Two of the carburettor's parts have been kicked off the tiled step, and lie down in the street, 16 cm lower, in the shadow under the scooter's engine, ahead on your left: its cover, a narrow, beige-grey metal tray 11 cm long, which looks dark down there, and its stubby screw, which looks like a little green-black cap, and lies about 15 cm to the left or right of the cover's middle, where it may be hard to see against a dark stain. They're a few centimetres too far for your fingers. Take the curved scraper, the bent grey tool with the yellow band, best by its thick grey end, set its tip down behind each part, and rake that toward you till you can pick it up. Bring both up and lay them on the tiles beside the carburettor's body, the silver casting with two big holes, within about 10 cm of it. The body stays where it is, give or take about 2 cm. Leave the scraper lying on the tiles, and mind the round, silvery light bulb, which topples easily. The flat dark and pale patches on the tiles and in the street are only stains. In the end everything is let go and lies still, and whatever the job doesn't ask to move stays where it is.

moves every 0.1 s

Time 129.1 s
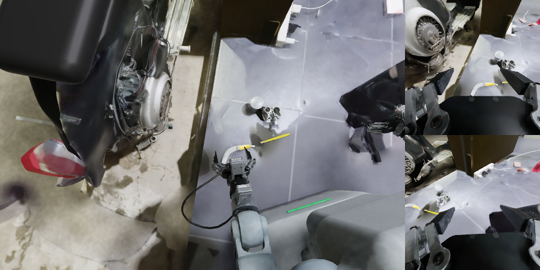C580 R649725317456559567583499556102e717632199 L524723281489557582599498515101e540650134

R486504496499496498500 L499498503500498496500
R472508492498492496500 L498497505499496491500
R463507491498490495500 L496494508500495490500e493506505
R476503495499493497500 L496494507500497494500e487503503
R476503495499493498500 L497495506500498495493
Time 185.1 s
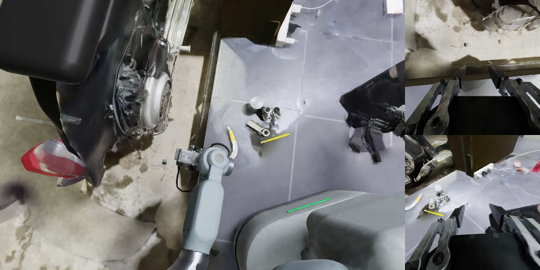C580 R649725317456559568583499555059e728603262 L482761274468594514521493597051e490662180

L467519487499496501500e503500495
L470523490499496501500e506504498
L474529491499496500500
L476530492499496500500
L478531495499497500500
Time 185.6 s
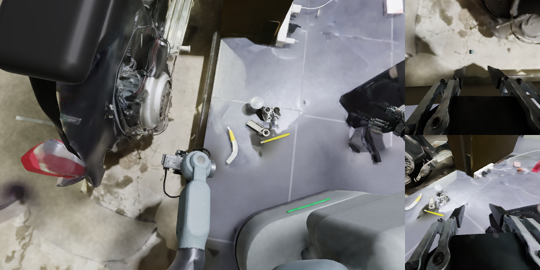C580 R649725317456559568583499555059e728603262 L468774271467593512516493598051e492664181

L482533498499497500500
L484535497
L485536497
L485536497499498500500
L486532498499497500500e513513519
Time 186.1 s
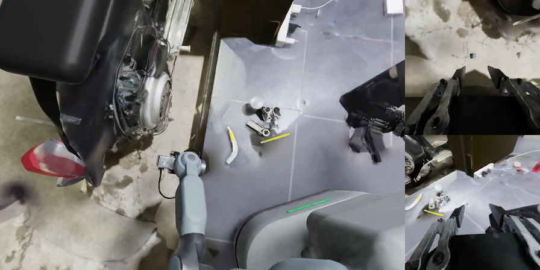C580 R649725317456559568583499555059e728603262 L461790272466593511513493599051e496669188

L491521497
L493518497
L492517499
L494517498
L495514498499499500500
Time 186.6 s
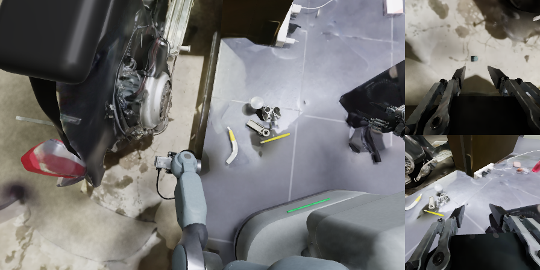C580 R649725317456559568583499555059e728603262 L457799272466594511512493599051e499672195

L496512498
L497510499
L498509498
L498508498
L498508498
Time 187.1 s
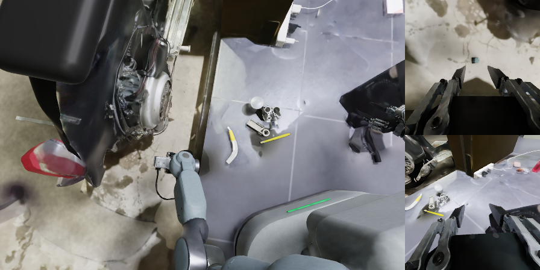C580 R649725317456559568583499555059e728603262 L455803273466594510511493599051e500673198

L498508499499499500500
L500505499
L501502499
L500501498
L500501498
L501501498
L501501498
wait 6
L496512501502497499500
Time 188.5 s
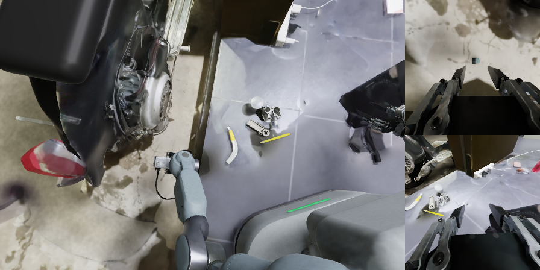C580 R649725317456559568583499555059e728603262 L455805273466594510510493599051e501674201

L493521502503496497500
L490521501502495497500
L491510500501496499500
L494508501500498499493
L496510503500500500493
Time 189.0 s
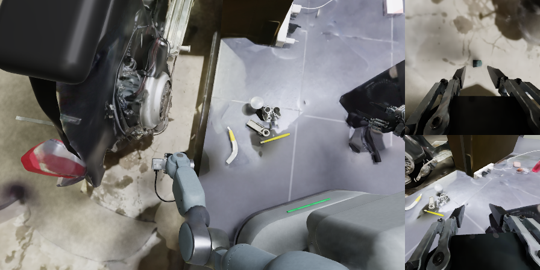C580 R649725317456559568583499555059e728603262 L452813273469594510505491599048e503675209

L495510503500500500495
L497508502
L495506501
L496506502
L497507502
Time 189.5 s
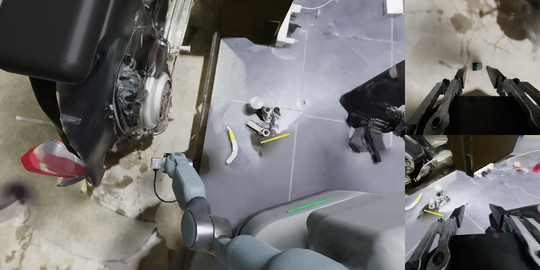C580 R649725317456559568583499555059e728603262 L451817273469595510505491599045e505675217

L497507502
L498504501
L498500500500499500460
L499499501501500500460
L500499502501500500466
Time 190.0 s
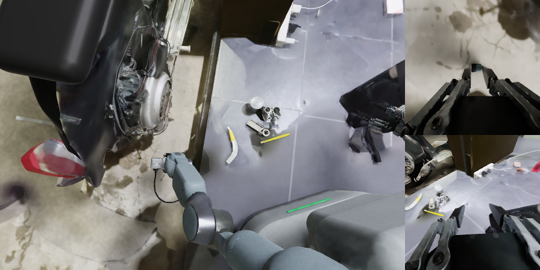C580 R649725317456559568583499555059e728603262 L451819274469595510505491599025e506675221

L499499501501500500476
L498499502500500500476
L499500501500500500476
hold
hold
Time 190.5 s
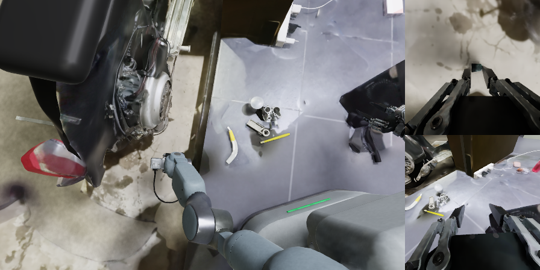C580 R649725317456559568583499555059e728603262 L450819274469594510505491599025e506675221

hold
hold
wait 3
L505483498500504500490
L507477498500505500490
L512462499502509500490
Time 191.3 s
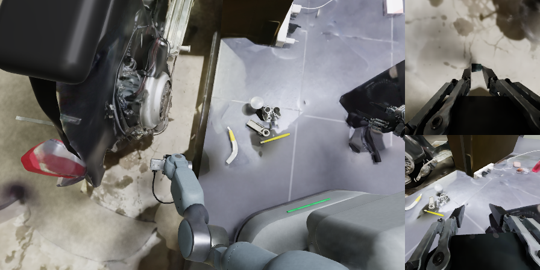C580 R649725317456559568583499555059e728603262 L452812272469595511510492599025e502674208

L521450502502514500490
L524443501501518500490
L528445503501519499490
L528446503502520499490
L526448500501520500490e481471462
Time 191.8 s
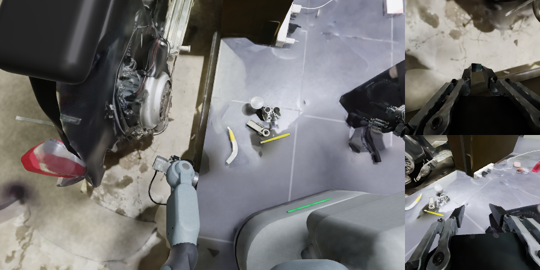C580 R649725317456559568583499555059e728603262 L462786270474594520540491591025e489662182

L527448499501520500490e483470468
L529451502501520499490
L527453502501520500490
L532459506501519500490
L536464508500520500490
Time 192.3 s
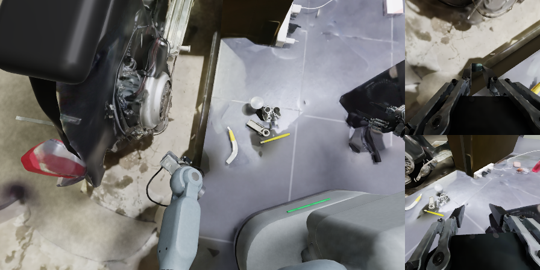C580 R649725317456559568583499555059e728603262 L476763271483594528570491571025e480647172

L537474511500518499490
L534481512500516500490
L529486511501513500490
L529490514501512500490
L531494515500512500490
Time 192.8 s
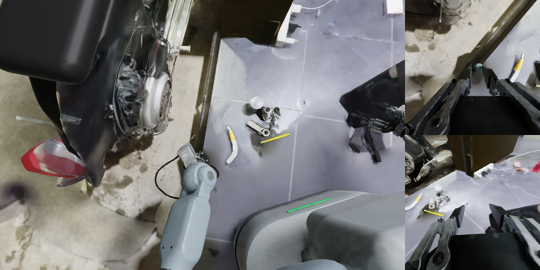C580 R649725317456559568583499555059e728603262 L492756277491595531586491551025e477645174

L535495518500512499490
L521496512500507500490e494500514
L520498512501507500490e493500516
L525500515500510501490
L533501517500512500490
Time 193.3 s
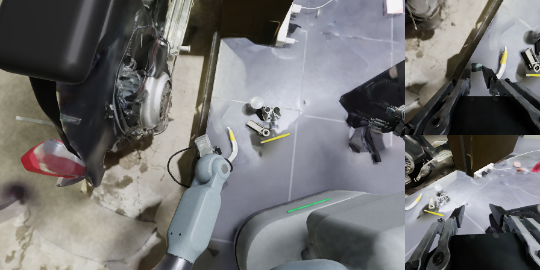C580 R649725317456559568583499555059e728603262 L505756283497595532593491537025e477648181

L522500513501508500490e497503517
L520500512500507500490e495501519
L525501515500510500490
L532500519501511500490
L521500512500507500490
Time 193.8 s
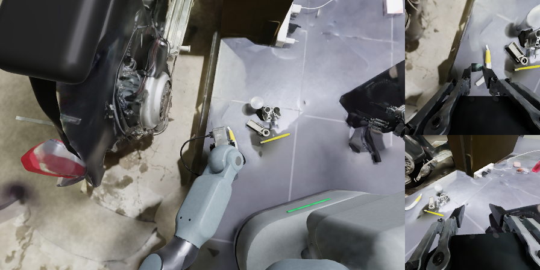C580 R649725317456559568583499555059e728603262 L520756290503594533598490519025e478653191

L521500512500507500490e495500525
L525502515500510501490e495499531
L530501518500512501490
L521501513500507500490
L520500513501507500490
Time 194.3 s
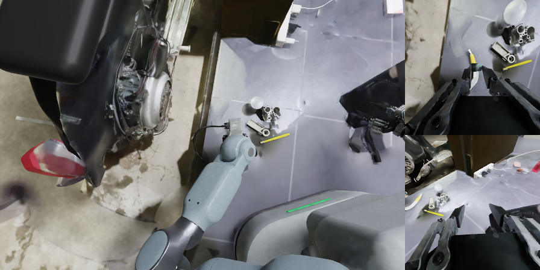C580 R649725317456559568583499555059e728603262 L532756297508594532599490505025e479656201

L525502515500510500490e500499531
L533501518500511500490e500499538
L518500514501508501490
L520501512500508500490
L525502514499510501490
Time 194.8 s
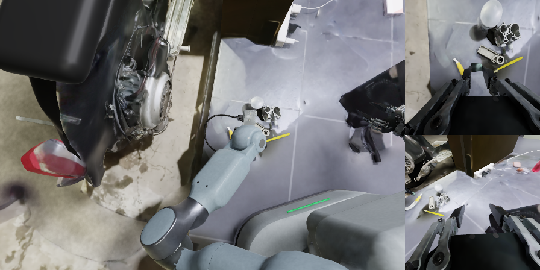C580 R649725317456559568583499555059e728603262 L546758303514595529599490486025e481657215

L533500519500511500490e507498538
L520500513501507500490e501492531
L517501513501507501490
L525502514500510501490
L533501518500511500490
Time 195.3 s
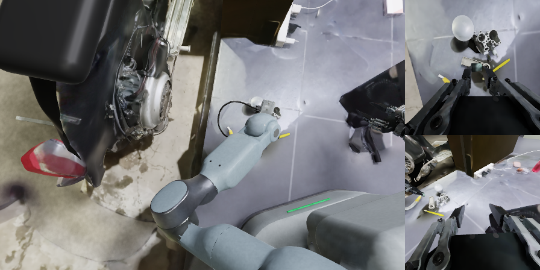C580 R649725317456559568583499555059e728603262 L561758310519594527595490469025e485656231

L518501514500507501490e505488534
L517502513500508501490e507488532
L523502516501510501490
L530501519501511500490
L519501513500507500490e511487531
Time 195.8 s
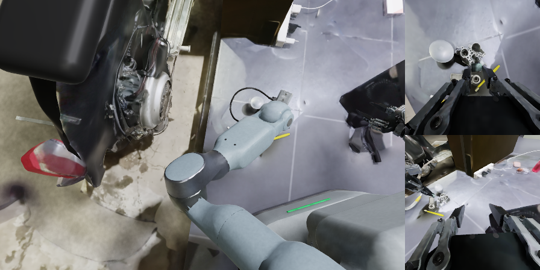C580 R649725317456559568583499555059e728603262 L575758317524594524588489454025e492653248

L516502514500507501490e513485533
L522504517501510502490
L529503519501511501490
L517503512500507501490
L513511514500506501490e520486528
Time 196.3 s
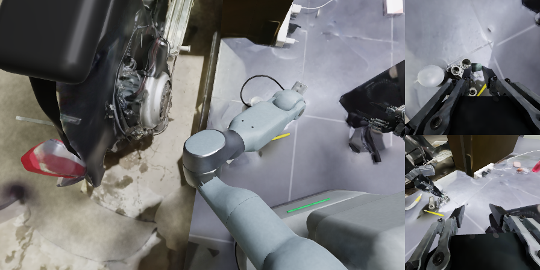C580 R649725317456559568583499555059e728603262 L587760323527594520580489441025e501649261

L517519515500508501490e529485533
L517520518501509502490
L507515514501505502490
L501517510500502501490
L500519507e517497510
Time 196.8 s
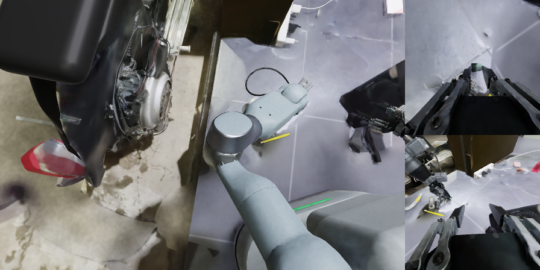C580 R649725317456559568583499555059e728603262 L595769329529594517573490433025e514646271

L500519505500501500490e517498509
L498515505
L498511506501501501490
L500509502
L501508501
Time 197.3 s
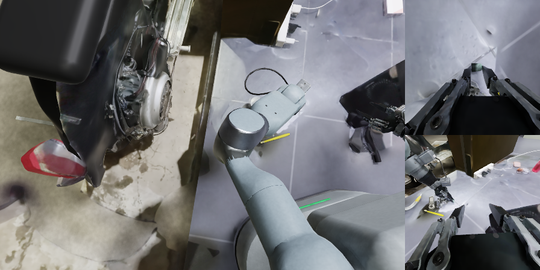C580 R649725317456559568583499555059e728603262 L595775331529594517572490431025e520646273

L500508502
L501508502500501500490
L501508502e510500503
L500506502
L498502502
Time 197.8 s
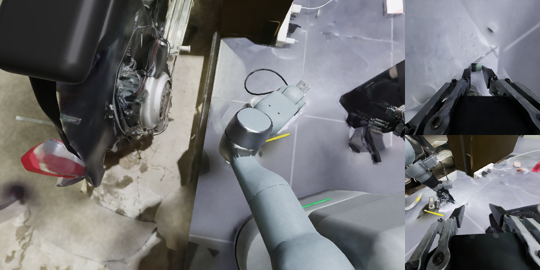C580 R649725317456559568583499555059e728603262 L596778331529594516571490430025e523647274

L498500502
L500499502
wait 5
L500500500500500500518
L500500500500500500518
L500500500500500500515
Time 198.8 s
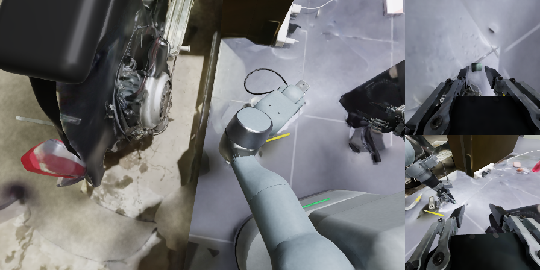C580 R649725317456559568583499555059e728603262 L596778331529594516571490430039e522647274

L500500500500500500505
hold
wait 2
L496478498
L493457496
L490447491
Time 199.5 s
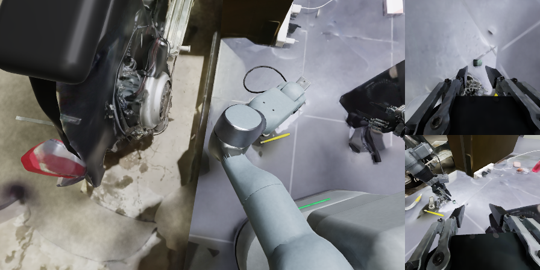C580 R649725317456559568583499555059e728603262 L592768331528595517572491431041e514641274

L490448483
L486453476
L484455474e462465494
L482456472e465461494
L480457473
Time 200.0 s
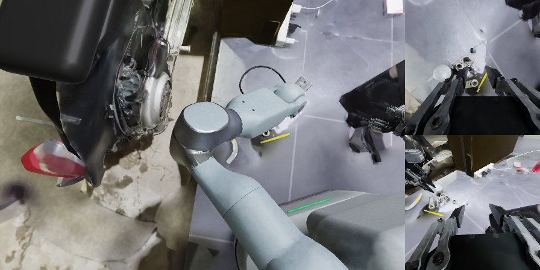C580 R649725317456559568583499555059e728603262 L583745320528594517572490431041e495626271

L489474483
L499491492
L501499497
hold
hold
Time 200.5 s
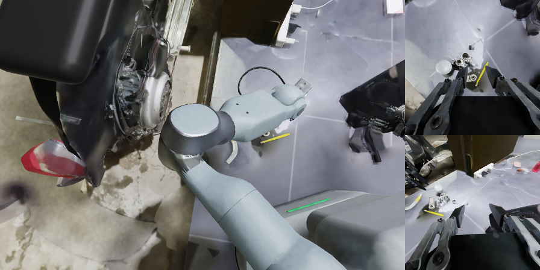C580 R649725317456559568583499555059e728603262 L581741317529594516571490430041e491622269

hold
hold
hold
hold
hold
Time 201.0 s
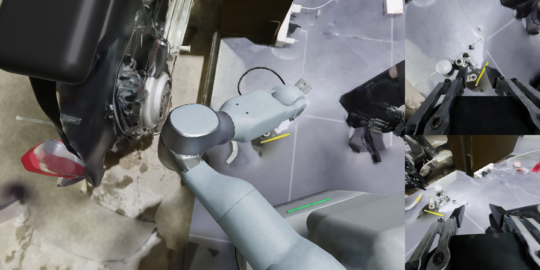C580 R649725317456559568583499555059e728603262 L581741317529594516571490430041e490622269

hold
hold
hold
hold
hold
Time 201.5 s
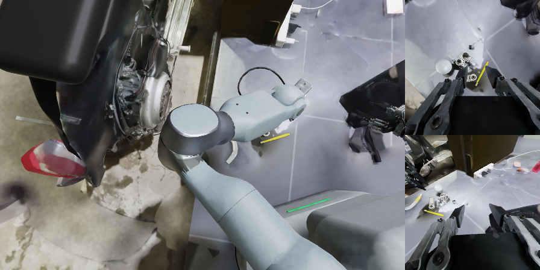C580 R649725317456559568583499555059e728603262 L581741317529594516571490430041e490622269

done
